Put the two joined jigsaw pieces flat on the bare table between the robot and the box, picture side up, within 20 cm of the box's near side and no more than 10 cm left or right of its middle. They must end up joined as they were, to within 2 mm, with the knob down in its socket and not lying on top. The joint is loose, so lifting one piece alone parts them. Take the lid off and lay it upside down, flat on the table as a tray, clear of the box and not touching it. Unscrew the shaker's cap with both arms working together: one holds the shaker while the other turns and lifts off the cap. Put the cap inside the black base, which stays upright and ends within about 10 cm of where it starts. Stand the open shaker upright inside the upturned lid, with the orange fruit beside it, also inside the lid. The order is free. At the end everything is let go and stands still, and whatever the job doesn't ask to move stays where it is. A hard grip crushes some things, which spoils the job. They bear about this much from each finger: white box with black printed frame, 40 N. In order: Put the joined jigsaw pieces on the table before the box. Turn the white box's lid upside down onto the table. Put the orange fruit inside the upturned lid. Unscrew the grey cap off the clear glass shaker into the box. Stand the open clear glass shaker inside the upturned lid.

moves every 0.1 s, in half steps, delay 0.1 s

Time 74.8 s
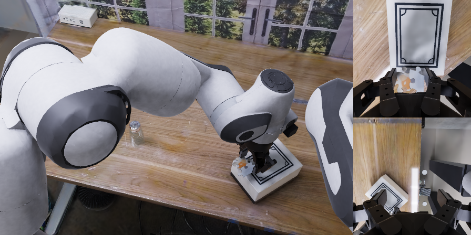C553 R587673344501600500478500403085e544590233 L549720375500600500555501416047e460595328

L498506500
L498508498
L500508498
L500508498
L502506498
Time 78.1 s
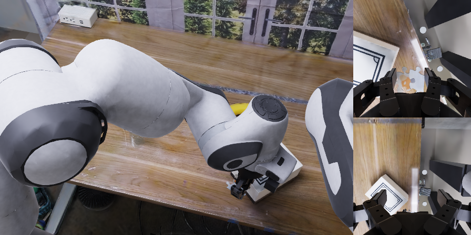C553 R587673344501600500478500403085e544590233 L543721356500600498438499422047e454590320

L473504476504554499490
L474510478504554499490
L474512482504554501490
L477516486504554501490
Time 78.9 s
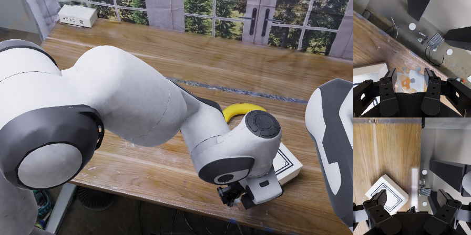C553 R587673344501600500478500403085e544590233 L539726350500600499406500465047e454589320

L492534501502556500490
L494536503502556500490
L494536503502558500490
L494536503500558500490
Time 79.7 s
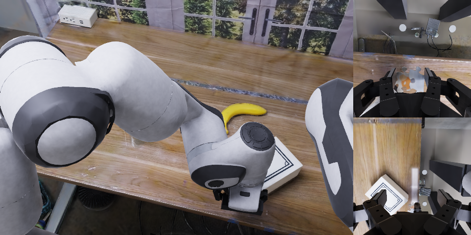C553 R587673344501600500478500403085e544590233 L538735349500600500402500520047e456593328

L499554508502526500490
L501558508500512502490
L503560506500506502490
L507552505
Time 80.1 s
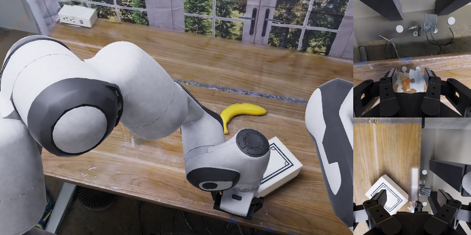C553 R587673344501600500478500403085e544590233 L537741350500600500405501533047e457597333

L509546504
L509538506
L507532507
L507522507
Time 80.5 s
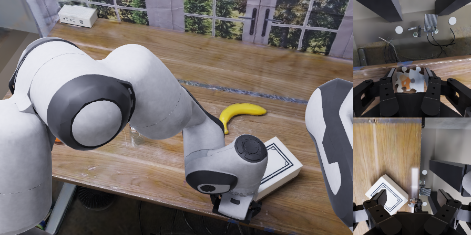C553 R587673344501600500478500403085e544590233 L537747350500600499406501534047e460600337

L507514507
L505508507
L505508507
L505508507504500501516
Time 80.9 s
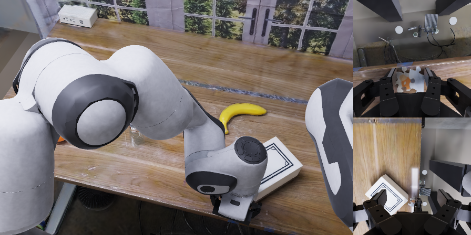C553 R587673344501600500478500403085e544590233 L538749350500600499406501533047e461601338

L505508507504500501516
L505508507504502499516
L505506505502500500508
L503504504
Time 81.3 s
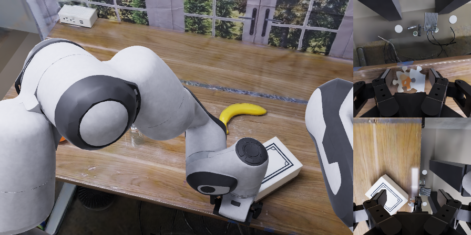C553 R587673344501600500478500403085e544590233 L538749350500600500406500534063e462602338

hold
hold
hold
hold
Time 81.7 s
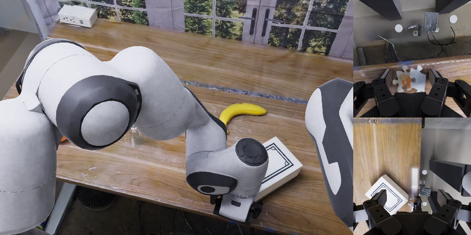C553 R587673344501600500478500403085e544590233 L538749350500600500406500533063e462602338

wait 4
L502494502
L500486502
L500470502
L500452502
L498424500500490502500
L490398500501482504500
L482372503503470504500
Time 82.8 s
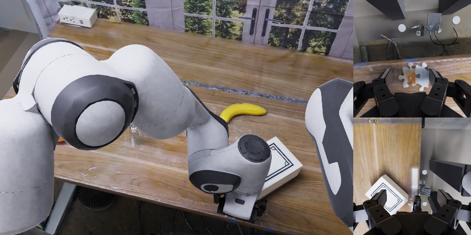C553 R587673344501600500478500403085e544590233 L541745350502600499404502530063e461600336

L474356503503462506500
L464360501503456508500
L457372498506452509500
L452414495506466509500
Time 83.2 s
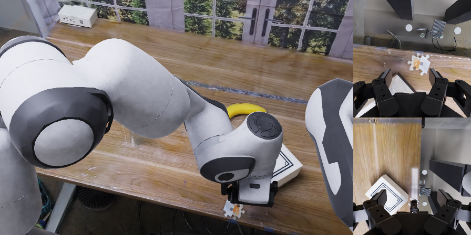C553 R587673344501600500478500403085e544590233 L544727351504600498400504509063e455592326

L454452492506480509500
L455482490503490508500
L459498489499494506500
L464502490499496506500
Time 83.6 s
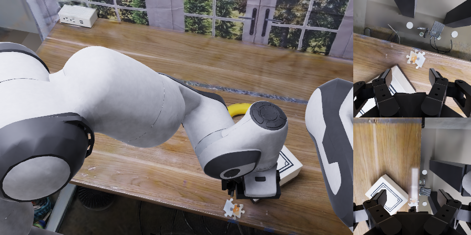C553 R587673344501600500478500403085e544590233 L543718351503600501400503499063e452587315

L468500492499498506500
L473496495
L481494497
L490494500
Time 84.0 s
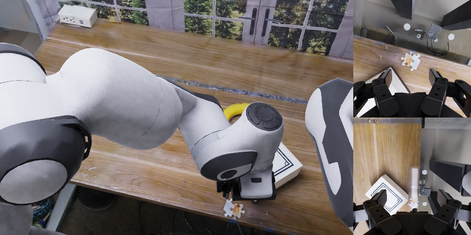C553 R587673344501600500478500403085e544590233 L539719350500600500400500497063e451587314

L496496501
hold
hold
L504502499
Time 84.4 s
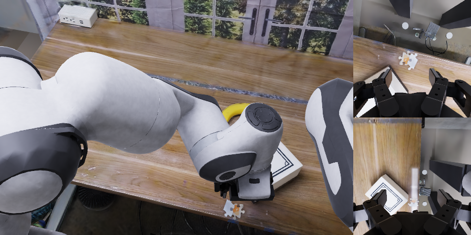C553 R587673344501600500478500403085e544590233 L538718350500600501400500498063e451586312

L504502499
L504502499
L504502499
L504502499
L504502499
L504502499
L504502499500452498500
L504502499500404498500
R498514502487506506500 L504502501500366498500
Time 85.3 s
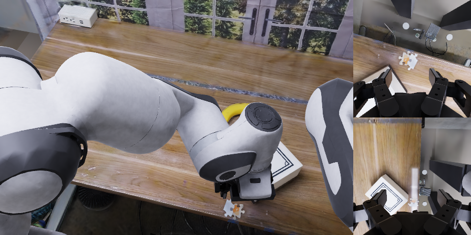C553 R587673344501600500478500403085e544590234 L538718350500600500401500488063e451586312

R497528505474510513500 L504502499500354500500
R497526505474510511500 L506500497500386500500
R501532514466512514493 L508500497502382500500
R502536520460516515493 L508498497502370500500
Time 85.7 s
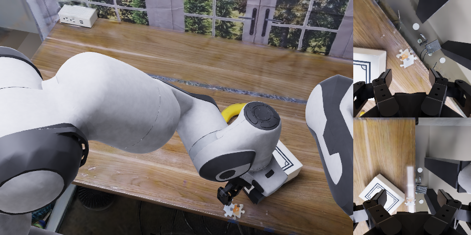C553 R586676343497600493474493404084e546588238 L537718350500600500427499432063e451586312

R500540522453520519491 L508498499502352500500
R501546526449520520500 L508496499502348500500
R503536528460516514500 L508496501502382498500
R503540530460516514500 L508494501502380498500
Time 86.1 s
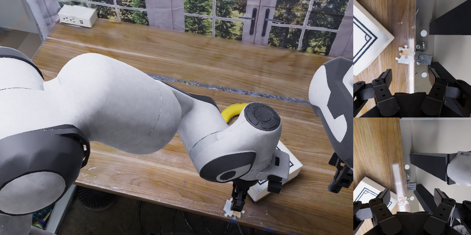C553 R585682343488596476468473409074e550584252 L537719350499600499485499401063e451586312

R501542528460520514500 L508494501502368500500
R499548527456526514491 L509494502504356499500
R502538524465520510491 L508494501504388499500
R503546528463522509494 L508494501504384499500
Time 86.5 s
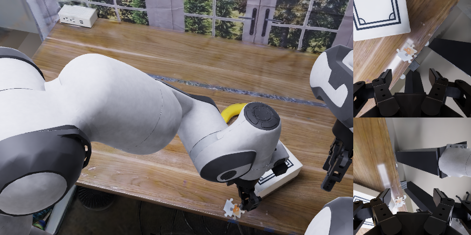C553 R583688345479590462461457419068e555582268 L537719350499600499546499411063e452586312

R502558530465528508493 L513478526495404497500
R500574533465536508493 L519462549486418492500
R499590537477542506486 L524460575480434489495
R501598536486544503493 L525466589478444490495
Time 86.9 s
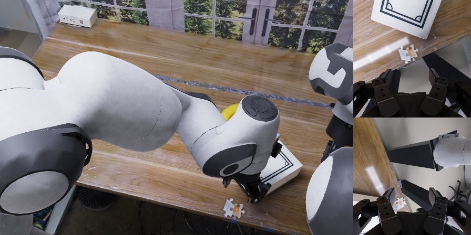C553 R581696348470583454452445432057e559584281 L539717353503600495581495441063e452587312

R506578531494534499494 L519480572482460493495
R506574531509532496495 L525494571479462496500
R503572530521532494495 L532502573475460495500
R501572526533534492500 L536502585471454495494
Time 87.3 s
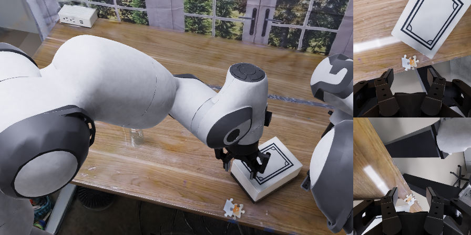C553 R581708352461582459442443442047e563586290 L540713364509599487591487461058e451588317

R499570518537532493500 L538504597469452496494
R499546504528524495500 L532506573475464498500
R498538500531520494500 L534508573473464499500
R499536504538518495500 L536508575471462499500
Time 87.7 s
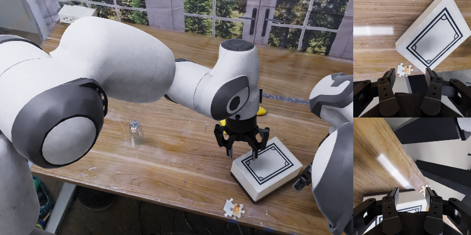C553 R580717356459588478431454445045e562586288 L543712376515596477596480482052e453592327

R500528502532512496500 L531506559478468500500
R500530498536510495500 L530508572476466500495
R502534502540512495500 L531512580472462501495
R504526501534508496500 L526510564476470502500
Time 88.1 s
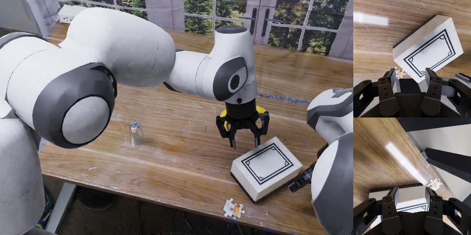C553 R579722358459591496425464445045e561584284 L546712385521593469598478499048e454597336

R502530498536508495500 L528516574472468503500
R500530502540508495500 L531524580469464506500
R499534506546510494500 L533542579465460507500
R497538505548510493500 L533564579461458507500
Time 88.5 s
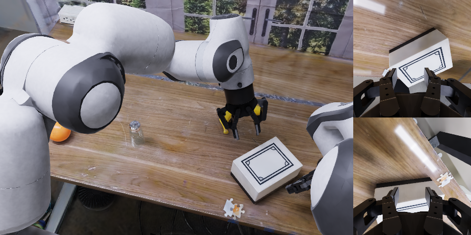C553 R579726360459590517421474445045e560584283 L548713394526588460596480517047e455604345

R496538503546508494500 L531582555461460509500
R498536502541504492500 L530588533465464508500
R503534504533502492500 L530580517469470508500
R507528505521498492500 L524554510479478508500
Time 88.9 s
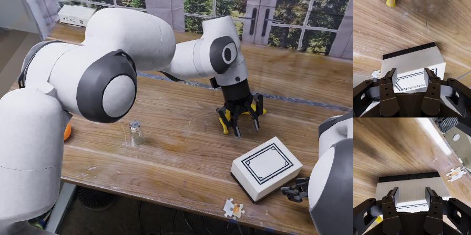C553 R577729361462583541416487447045e560584283 L551723401532581450592486537047e458615355

R509526504515498493500 L520540507483482509500
R509524506515498495500 L515532503485484509500
R507524507515498495500 L514530501487486508500
R505522505514496497500 L512530500487488508500
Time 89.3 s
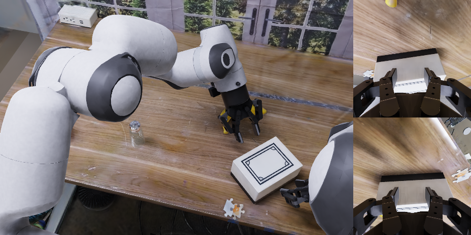C553 R577732361464579549415494448045e561585285 L553729401535576446589491545047e459621359

R501520506512496500500 L510532500489488508500
R499518506512496500500 L508530501490490510500
R501518508514496499500 L508530501490490510500
R501518506514496499500 L509530502490490510500
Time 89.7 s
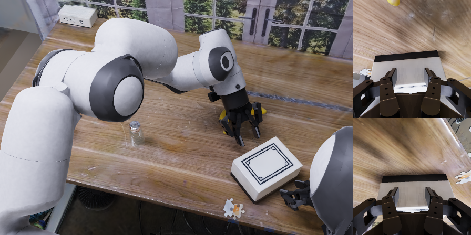C553 R577733362466577553414497449045e562585287 L553732400537574443587495550047e459624360

R503516506510496500500 L509526502493492507500
R503514504508496501500 L507520505495494507500
R505512503506496501500 L507516505497496507500
R505510503504496501500 L505512505499496506500
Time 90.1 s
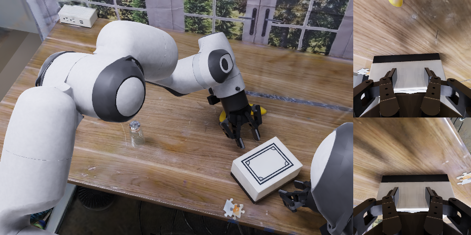C553 R577734362465575556414499449045e562586289 L554734399538572442586497552047e460626361

R505510503 L505510505499496508500
R505508503 L505512505499496508500
R505508505 L505510503499498506500
R505504507 L503508504
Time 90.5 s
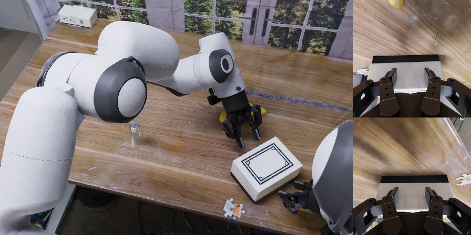C553 R577735362464574557415499447045e563586290 L554734400537573442585499553047e460626361

R503502508 L500506502
R501500506 L498504502
L496502503
hold
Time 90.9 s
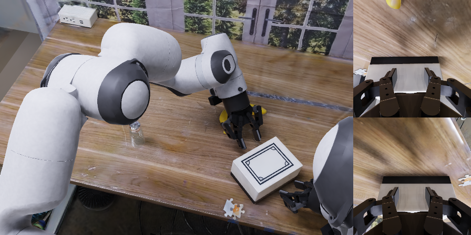C553 R578735362464574557415500447045e564587291 L555735400537573442585500553047e462627362

hold
hold
hold
hold
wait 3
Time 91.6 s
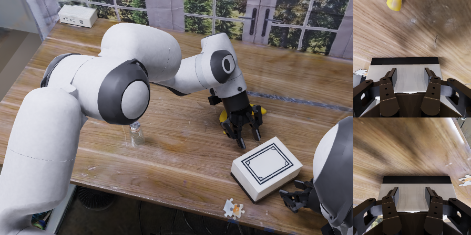C553 R578735363464574557415500447045e564587291 L555736400536573442585500553047e462627362

hold
R494496509 L508494488
R489492520 L516492479
R488492525 L520492474
R488494525 L518494474
R490496522 L514496477
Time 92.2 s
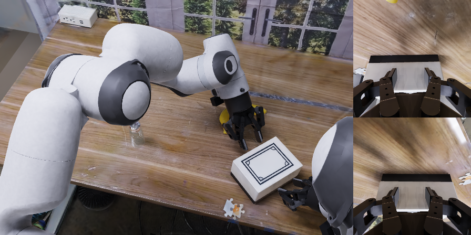C553 R577735364463574557416500446045e563587291 L556735399536573441585500552047e462627361

R491498520 L509496480
R493500518 L507496482
R495502517 L505498483
R495502517 L507498482
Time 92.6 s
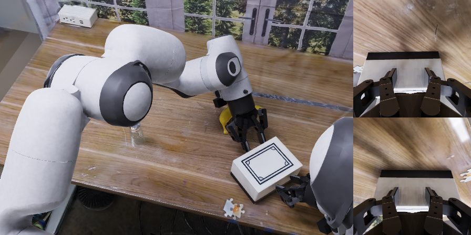C553 R576734366463573557416500446045e563587291 L558735397535573441586501552047e463627361

R493502520 L507498480
R490498514 L504492475
R487492508 L500488469
R487484506 L500478467
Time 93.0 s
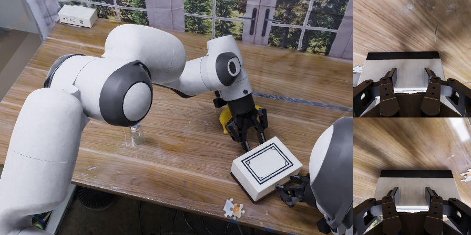C553 R575734366463573558416500446045e563587291 L558735397535573441585501552047e463627361

R485474505 L498470466
R484460503 L498458466
R484446503 L498448466
R486432503 L500440465
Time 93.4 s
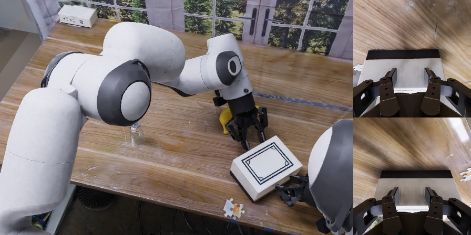C553 R575733366464574557415500447045e562586290 L557732397535574443585500552047e462624359

R486424503 L500434465
R486416501 L499428464
R486414501 L497424462495498497500
R492412510 L503422471493498497500
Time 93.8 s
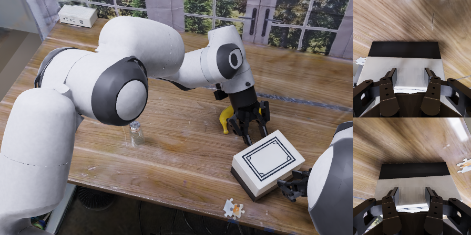C553 R575726366464574557415499447045e560584282 L557725397535575444585500553047e461620357

R497410517 L509420480493498497500
R497430517 L510440478493498497500
R496450513 L510458476493500497500
R493468507 L511476470491500498500
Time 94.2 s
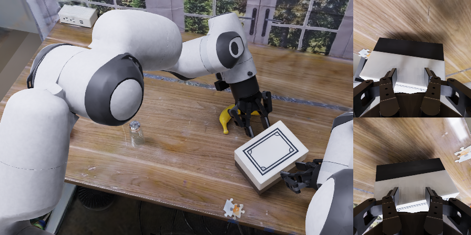C553 R575717368463574557415499447045e557582273 L557716398535576445584499554047e460616355

R492478503 L508486468491500498500
R495482505 L508490468491500498500
R495482505 L508490468491500496500
R495482507 L509490470493500497500
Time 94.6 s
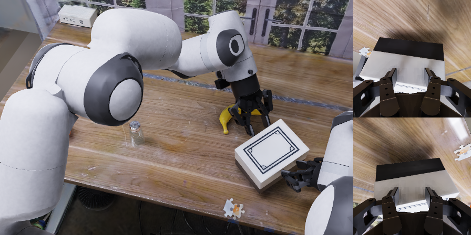C553 R575716367464574556415499447045e556582271 L558715398536575445584500554047e460616354

R493482507 L507492472493502497500
R492484510 L507492474495502497500
R492486510 L507492474495502497500
R492486512 L507492474
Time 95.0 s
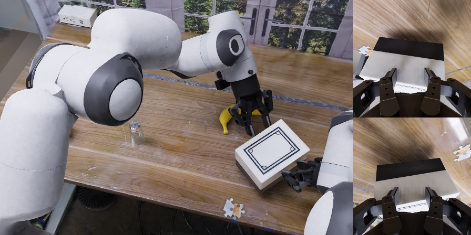C553 R576715367464575556415500447045e556582270 L558715398536575444584500554047e460616354

R492486512 L507494474
R492486512 L507494474
R492486512 L507494474
R492488512 L507494474
R492488512 L507494474
R492488512 L507494474
R492488512 L507494474
R492492512 L507498474
R492496512 L507504474
R492506512 L507514474494500499500
R492516512500500502500 L505522475494500499500
R492524512499500504500 L506530477492500501500
R493530516497500507500 L506536479491500504500
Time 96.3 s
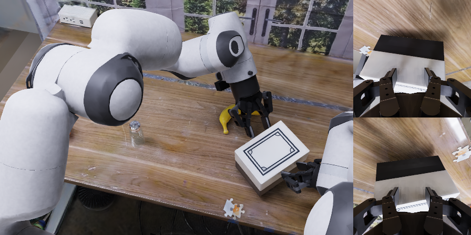C553 R575716366464575556415499447045e556582270 L557716397535575443584501554047e460616355

R491532518498500509500 L507538480489500504500
R491530520496500511500 L507536484489500506500
R493526526496500513500 L506532489489500508500
R493522528497500515500 L509528492490500510500
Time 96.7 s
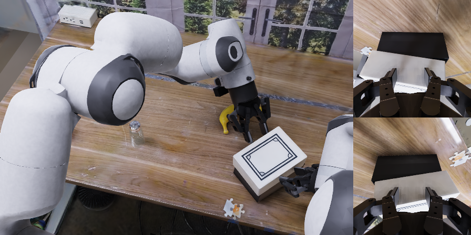C553 R574720365463577553415496447046e557582274 L556720395534573440584505554047e461618356

R495520529495500515500 L509526492490502512500
R497518527493502518500 L511526492490502512500
R499518527493500518500 L515526491490502512500
R501518526493500518500 L517526491490502512500
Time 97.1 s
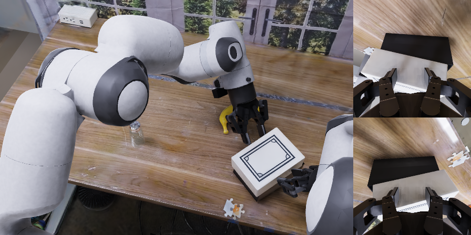C553 R573723365460577551416491447046e558583277 L555722395531572437584510554047e462621358

R503516526495500515500 L519524490490502510500
R503514526495500515500 L519522490492502510500
R502514524494500513500 L519520490493502507500
R502512524496500513500 L518520489493502507500
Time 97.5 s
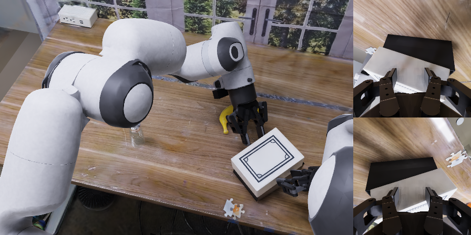C553 R573724365457576548416486448046e559583280 L555724396529570435583515553047e463625359

R502514524498500511500 L518520489495502507500
R502514522498500511500 L518522489497502505500
R502512522499500508500 L518520489
R500510522499500508500 L516518487
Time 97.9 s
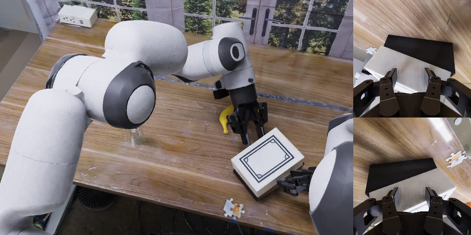C553 R574725365456577547416484448046e560584282 L556725396527570434583518553047e464627360

R500508522499500508500 L516514487
R500506522499500508500 L516514487
R500506522499500508500 L516512487
R500504522499500508500 L516512487
R500504522501500508500 L516512487
R500504522501500508500 L516512487
R500504522501500508500 L516512487
R500504522501500508500 L516512487
R500504522501500508500 L516512487
R500504522501500508500 L516512487
R500504522501500508500 L516512487
R495496517501502504500 L513502481498500500500
R490488512502502502500 L509494474495500497500
R490484512 L509490474
R490480512 L507486474
R490476510 L507482474
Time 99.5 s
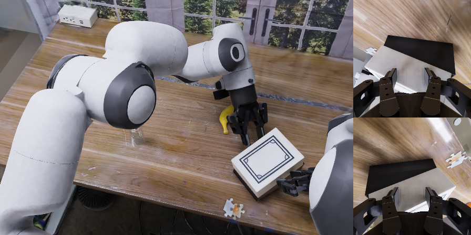C553 R574726365456577547416484448046e560584282 L556726396527569433583518553047e465627360

R488472510 L507478472
R488468510 L505472473
R488464510 L505470471
R485460509 L503466471
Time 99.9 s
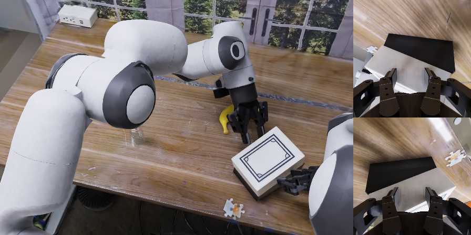C553 R574723365456577547416484448046e559583280 L555724396527569433583518553047e464626360

R485458507 L502464469
R485456507 L502462469
R485454507 L502460469
R485452505 L502458467
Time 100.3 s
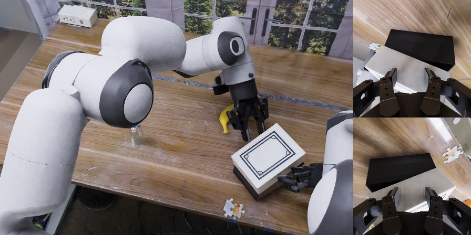C553 R573719365456577547416484448046e558583275 L555720396528569433583517553047e463624359

R485450505 L502456467
R487448505 L504454467
R487446506 L504452469
R489446506 L506452468
